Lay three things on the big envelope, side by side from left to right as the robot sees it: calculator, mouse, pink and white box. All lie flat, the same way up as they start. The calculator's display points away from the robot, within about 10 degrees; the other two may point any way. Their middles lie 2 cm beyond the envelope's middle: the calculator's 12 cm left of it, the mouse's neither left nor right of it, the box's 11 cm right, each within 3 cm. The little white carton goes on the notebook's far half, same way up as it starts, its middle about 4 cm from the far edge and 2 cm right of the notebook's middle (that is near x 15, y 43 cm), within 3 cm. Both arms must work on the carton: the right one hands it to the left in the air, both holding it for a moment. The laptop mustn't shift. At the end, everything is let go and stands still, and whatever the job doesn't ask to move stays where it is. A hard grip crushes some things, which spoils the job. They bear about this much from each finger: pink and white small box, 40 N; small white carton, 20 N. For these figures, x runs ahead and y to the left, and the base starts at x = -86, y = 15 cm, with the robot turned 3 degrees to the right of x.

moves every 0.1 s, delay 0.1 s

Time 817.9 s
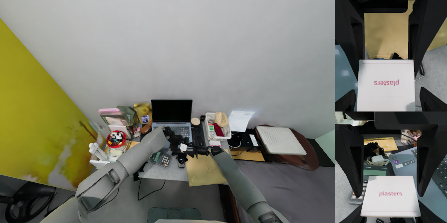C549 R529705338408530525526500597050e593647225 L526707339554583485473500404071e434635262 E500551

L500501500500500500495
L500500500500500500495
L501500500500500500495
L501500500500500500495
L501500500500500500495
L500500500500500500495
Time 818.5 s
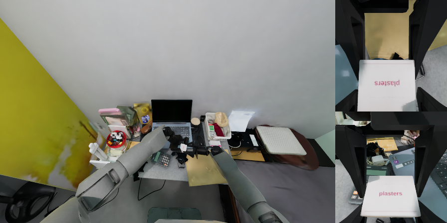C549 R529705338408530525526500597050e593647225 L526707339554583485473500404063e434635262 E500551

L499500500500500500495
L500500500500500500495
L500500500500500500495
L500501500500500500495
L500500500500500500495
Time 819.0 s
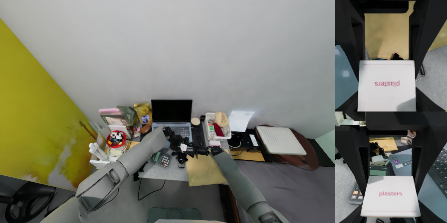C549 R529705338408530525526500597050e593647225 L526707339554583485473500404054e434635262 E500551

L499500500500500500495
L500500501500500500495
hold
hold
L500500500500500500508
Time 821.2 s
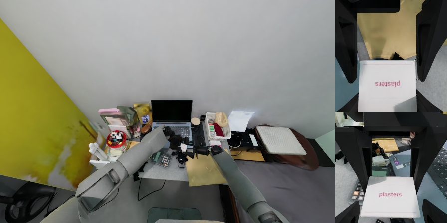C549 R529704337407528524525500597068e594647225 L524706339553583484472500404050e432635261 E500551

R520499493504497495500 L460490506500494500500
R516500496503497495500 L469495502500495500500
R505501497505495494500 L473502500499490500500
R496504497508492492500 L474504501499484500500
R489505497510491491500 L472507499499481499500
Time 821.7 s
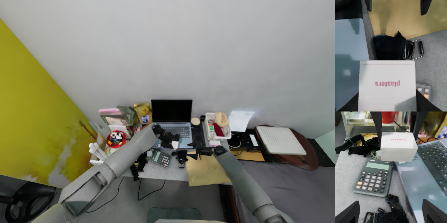C549 R533704334408534520519493598068e598646223 L510703343555583492484501401050e423634258 E500551

R487503501510492491500 L467509499499480500500
R488503501510492491500 L465510500499480500500
R488504500509491491500 L467509500499480500500
R488505499509491491500 L469508500499481500500
R488505500510491491500 L470508500499481500500
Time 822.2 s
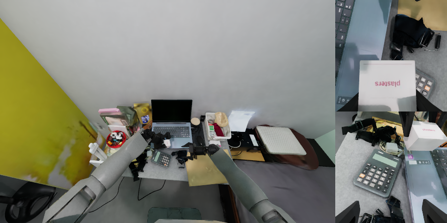C549 R524708332412546512501476597068e597646227 L495705346555583512519502402050e416636245 E500551

R488504501510491491500 L470508500499481499500
R487505501509491491500 L470508500499480499500
R487505501510492491500 L469509499499480500500
R486504501510492491500 L471509499499481500500
R485505500509491492500 L473509499499481499500
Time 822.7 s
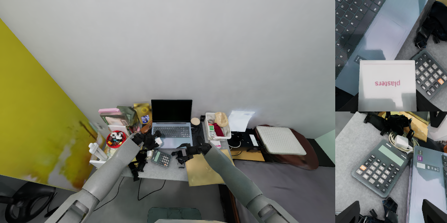C549 R517712331420560507479462590068e596645231 L476708350546583532554502416050e416640233 E500551

R485506500509491492500 L474508500499481498500
R485506503510492492500 L474508500499480498500
R484507502510491492500 L474509500499480499500
R483508501509491492500 L476510501499481499500
R483508502509491492500 L477511501499481499500
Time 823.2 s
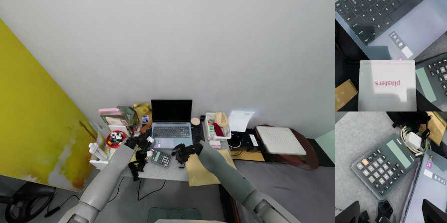C549 R511716330429570505460455580068e595645235 L462710353534583545578502437050e421643225 E500551

R484509504509492492500 L477513502499481498500
R485510503509491492500 L476514502499480498500
R484510503509491492500 L477517502499480499500
R485511503509491492500 L479518503499480499500
R485510504509492492500 L481519503499481498500
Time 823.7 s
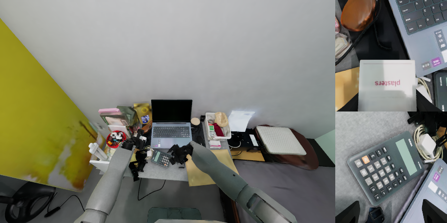C549 R504722330440580505441451565068e591644240 L448715357517582555594502467050e432647221 E500551

R485511504509492492500 L480518504500481498500
R484511504510491492500 L479519505500480499500
R485511503509491492500 L480519506500480498500
R485510504509492492500 L487523508500483498500
R486509505509493492500 L491525508500487498500
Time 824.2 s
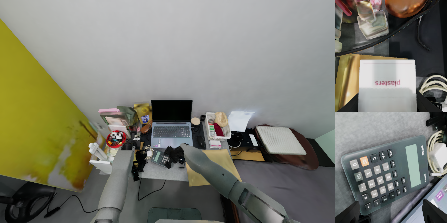C549 R497729330452587509425453547068e586644245 L435725359498582556600502501050e447650223 E500551

R490505504506495495500 L495518505500492499500
R491503503504496497500 L498516503501497499500
R493505503504496496500 L500517502
R495505503505496496500 L498518500
R492503502504497497500 L498515500
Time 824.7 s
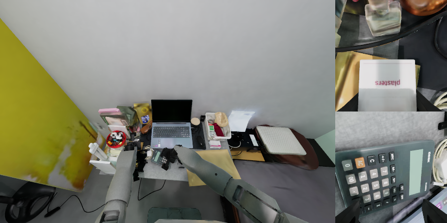C549 R493733331459590513417457535068e583643248 L433734360494582557599500511050e452650229 E500551

R494502502503498498500 L498511501
R497501502 L498507502
R499499503 L499506502
R500500503 L500507501
R500500502 L500507501
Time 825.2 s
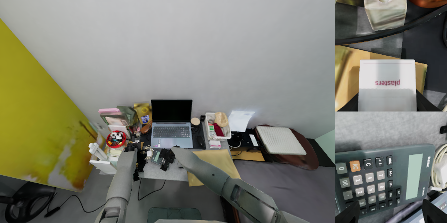C549 R491733331461591515415458532068e581643249 L432739360494582557599500511050e452649232 E500551

L500507501
L500504502
hold
hold
hold
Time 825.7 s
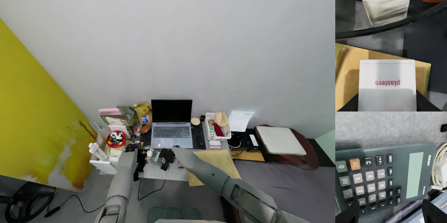C549 R492733332461591515415458532068e581643249 L432742360494582556599500511050e453649233 E500551

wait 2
R499503500500500500460 L500500500500500500516
R500506500500500500460 L500500500500500500516
R500508499499499500460 L500491500500500500510
R501508499499499500467 L500483499
R501508501500500500483 L502471498
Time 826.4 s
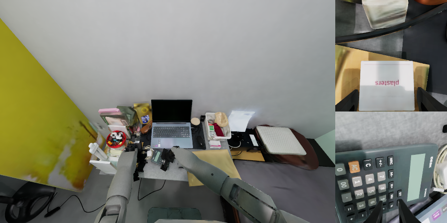C549 R491735332461591515415458532010e580643249 L432740361494582557599500511064e452649232 E500551

R500508500 L503468494
R500508499 L507467490
R500507498 L508470487
R500506499 L508477488
R500506500 L505490492
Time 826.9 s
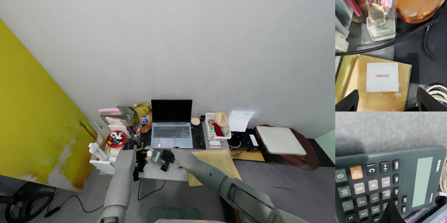C549 R491739331461591515415458532000e578643250 L435723359494582557600501510064e453651224 E500551

R500507500 L501499496
R503510498 L499503496
R507513497 L498503496
R507510497 L498503496
R508509496 L498503496
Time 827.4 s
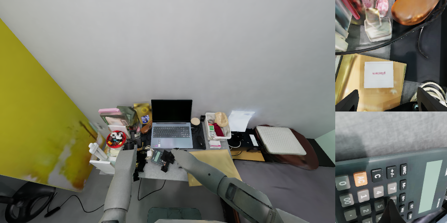C549 R492742331460590516415457532000e577643250 L436720359494581558600500510064e454651222 E500551

R509508495 L499502497
R510508494
R509508495
R511507494
R514508492
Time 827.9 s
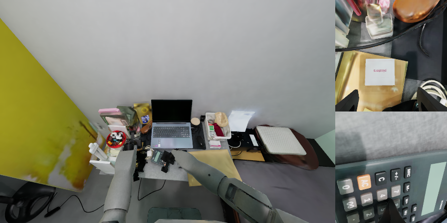C549 R492743331459590516416456531000e577643250 L436721358494582557599500510064e454651222 E500551

R517508491 Le494500500
R518508491 Le493500500
R517508493
R515508494
R513507495
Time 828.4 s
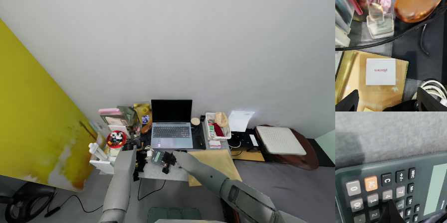C549 R493743329458589516416455531000e580643248 L436721358494582557599500511064e452651222 E500551

R512507496
R512508496
R512507496
R512507496
R511507496
R510506497
R508506497
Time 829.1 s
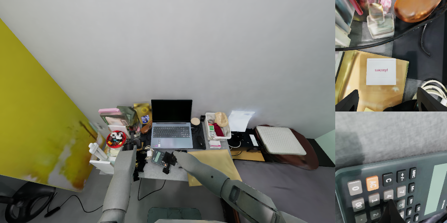C549 R494743329458589516416455531000e581643248 L435721358494582557599500511064e452651221 E500551

R507505498
R507505498
R506505498
R506505498
R506505498
R506505498
R506505498
R506505498
R506504498
R506505498
R506505498
R506495498 L512498495498504499460
R506486498 L523496489496507497460
R507479499499499498500 L531495484495510496460
R500473502500499500500 L531495483495511496469
R494470506501500501500 L527495484495510496485
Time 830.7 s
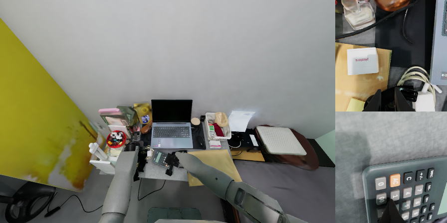C549 R501742325466593513412463532000e585643246 L445720353503585552600496501008e450651219 E500551

R496473506500500498500 L526498484495511496500
R503479502498500494500 L529501484494512496500
R504483503498500495500 L526502485495511497500
R502484504499500496500 L520509488495509497500e480497502
R501485506500500497500 L516514491496509497500e479496506
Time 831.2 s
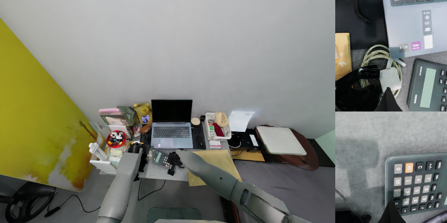C549 R507736323478597508408476533000e589643246 L460721345518589542598489482000e444650216 E500551

R498485507500500498500 L511516493496509498500
R495486506500500499500 L505512498497506499500
R492488507 L502504502499503500500
R488489508502500504500 L503504503500503499500
R487490507502500504500 L506506500499503499500
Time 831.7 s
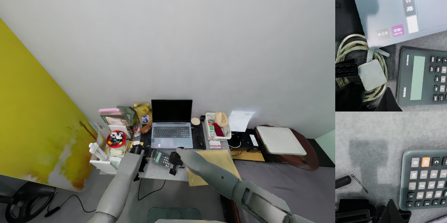C549 R512735322486599505407485533000e591642246 L466727341525590534595484472000e438649218 E500551

R488491507502500504500 L505507500499503499500
R487491507502500504500 L502506501499502499500e490497507
R487491507501500504500 L502505502499503499500e488497508
R489493506 L500504502
R492495504 L499504503500502500500
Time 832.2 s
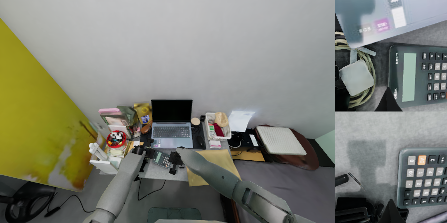C549 R511733323484599506407483533000e591642246 L470731339529591530593481468000e435648220 E500551

R495497502 L501502502
R496498500 L499501503
R496499500 L499499503
R497499500 L500498503
R497500500 L500499503
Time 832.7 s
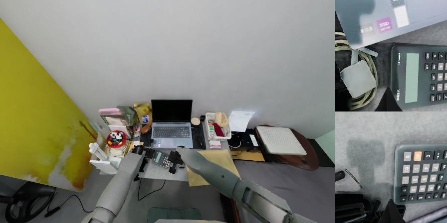C549 R511733324483598506407482533000e591642247 L469732339530591530592480467000e435648222 E500551

L500499503
L501499502
hold
Le496499501
Le495499501
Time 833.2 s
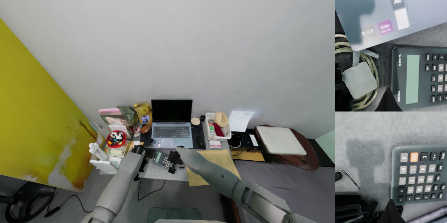C549 R510732324483598507407482533000e590642247 L469731340530591530592481467000e435648222 E500551

hold
L497499502
hold
hold
hold
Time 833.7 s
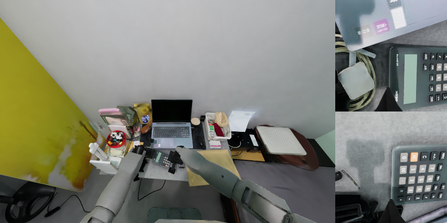C549 R510732324483598507407481533000e590642247 L470732340530591530592481466000e434648222 E500551

hold
hold
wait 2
R500510499 L502512501
R501519499500501500500 L503520503500501500500
R502522497 L504523503
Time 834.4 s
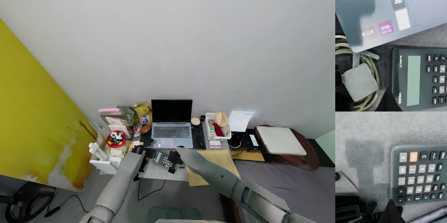C549 R510735325482598507408480534000e589642247 L468735341529591531592481467000e434648223 E500551

R501517496 L507516501
R499513497 L506512501
R499512498 L504511500e499499507
R499511498 L503510500e498499507
R500509498 L502509500
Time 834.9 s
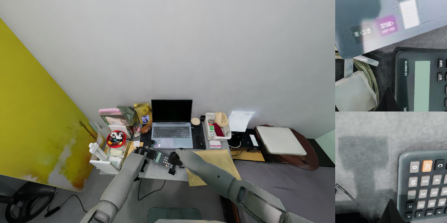C549 R510741324482598506408481534000e587643247 L471741341530590530592480466000e436648227 E500551

R500508499 L498508500
R500508499 L499508500
R500508498 L501508500
R499507498 L501507500
R499505498 L502504500
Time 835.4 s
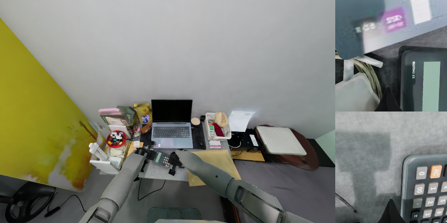C549 R510745324482598507408481535000e585643248 L469745341530591530592481466000e436647229 E500551

R499502499 L504502499
L503501499
L503501499
L503501499
L503501499
L503501499
L502501499
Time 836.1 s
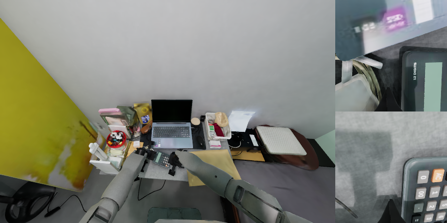C549 R510746324482598506408481534000e584643248 L470745341530591530592481466000e436647229 E500551

hold
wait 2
L506501497
R500501500 L510501495
L513501494
L510502494
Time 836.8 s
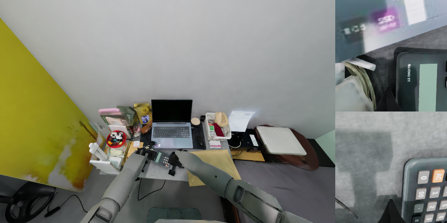C549 R510746324482598506408481534000e584643248 L472745341530590530592481466000e437648229 E500551

R498501501 L508502495
R497501501 L507501496
R495500502 L508501495
R496500501 L507501495
R495500502 L507502495e496500499
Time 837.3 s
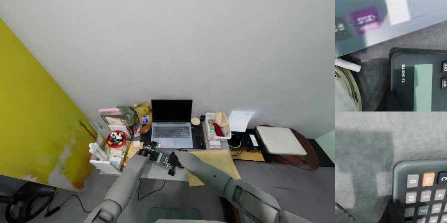C549 R509746324483598506408482534000e583643248 L475745340529591531592482466000e439648228 E500551

R493499503 L508502494e496499500
R493499502 L508501495
R493498502 L507501495
R493498501 L507501495
R493498502 L507501495
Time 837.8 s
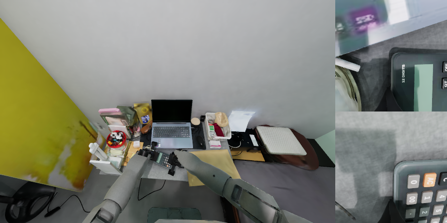C549 R510747324484599506407483534000e583643249 L475745340528591531593483466000e438648228 E500551

R493498502 L507502495
R493498501 L507501495
R493498501 L507501495
R493498502 L506501496
R494499502 L506501496
R494498501 L506501496
R493498501 L505501497
R494499501 L505501497
R495499501 L505501497
R494499501 L505501498
R494499502 L505501498
R495499501 L505501498
R494498501 L504501497
R494498502 L505501497
R495499502 L505501498
R495499501 L505501498
R494494501 L504500498
R494490501 L504500497
R495487498501501500500 L505498495499501498500
R494485496500501500500 L503495493499501497500
R493483497 L503489495
R493480500501500504500 L502485497
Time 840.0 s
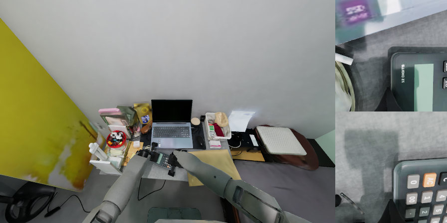C549 R511743321490599504407489534000e585643248 L476744337530591529592481466000e436648226 E500551

R494475503502501506500 L504478500
R496471503502501506500 L505473501501500500500e489498493
R497470502501501505500 L506471501e488498493
R496470502501500505500 L505471500501501501500
R494479503501500505500 L503481501
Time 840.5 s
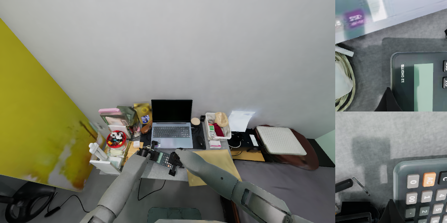C549 R512734321488599505407486534000e590643246 L477734336528591529592482466000e432647222 E500551

R494489503501501504500 L503492501
R492495502501501504500 L503499501
R492495502501500503500 L502499501
R492494502501500503500 L502498501
R492494502501500504500 L502498502
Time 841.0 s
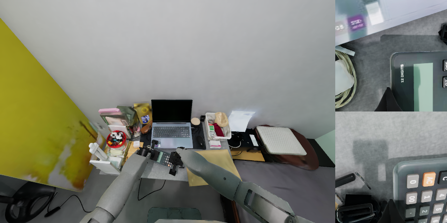C549 R512731321487599506407486534000e592642245 L477731336528591530592483465000e432647221 E500551

R493495502501500503500 L502498502
R493496502501500503500 L502498502
R493496502501500503500 L502498501
R493496502501500503500 L502498502
R493496503501500503500 L502498502
R493496502501500503500 L503498501
R493496502501500503500 L502499501
R500496500501504503500 L510498503501503499500
R507496497501508503500 L517498505501507499500
R514497493500512503500 L527498507500512498500
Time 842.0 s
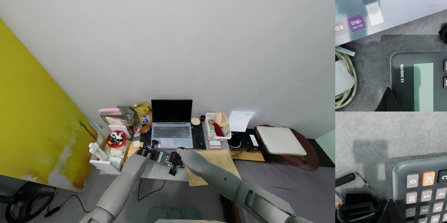C549 R514730320487599507409485539000e594642243 L479732336528592529591484462000e431647224 E500551

R516497492500513503500 L532496510500514498500
R516497492501514503500 L533495511501514499500
R516496493501514503500 L533494512501514499500e493492533
R516497493501514502500 L534495509501514498500e494492534
R515496494501513502500 L533495510500515498500
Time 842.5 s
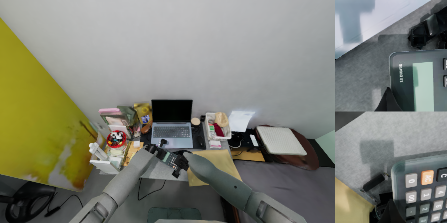C549 R524731315489599509421486560000e600643234 L494732338534592520579484441000e430644236 E500551

R514495497502513503500 L533494511501514498500
R516495498502514503500 L535495510501514498500
R518496498502514502500 L538495509501514498500
R518497498502514501500 L539495507500514498500
R518496499503514501500 L539494507500514499500
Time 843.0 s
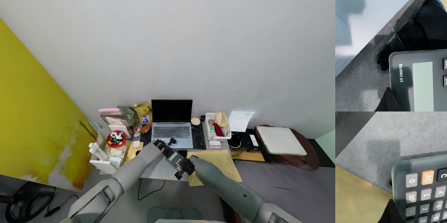C549 R531731311490599512436485575000e604644226 L507732340538592512565483426000e432641248 E500551

R518495501503514501500 L539494507501515498500
R519496502503514501500 L540495506501515498500
R520496503503514501500 L539495505500514498500
R520496504503514501500 L539496504500514499500
R521495505504514500500 L540496504500514499500
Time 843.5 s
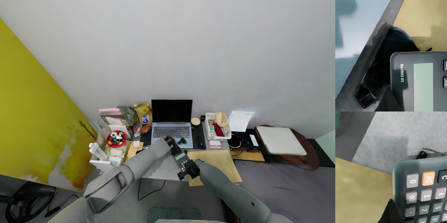C549 R539731306493599513456485589000e607644218 L523732341540592502545483412000e441637261 E500551

R522495506504514500500 L540496504500514499500
R522495507504513500500 L539496503500514498500
R524496508504513500500 L538496502500515499500
R524495509504514499500 L538497501500515499500
R524495510504514499500 L538497501501514499500
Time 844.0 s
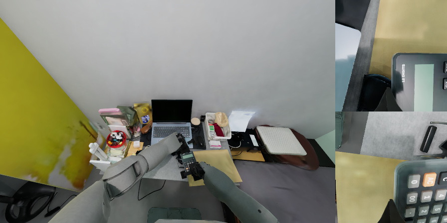C549 R546731303495599514479485597000e607644211 L541731341539592492522482404000e456633272 E500551

R524496511504514499500 L538497501501514499500
R521500510504514498500 L533502500500514499500
R518503511504514498500 L529506500499514500500
R514510512504508499500 L520514500500508500500
R513515512504503499500 L512518500500503500500
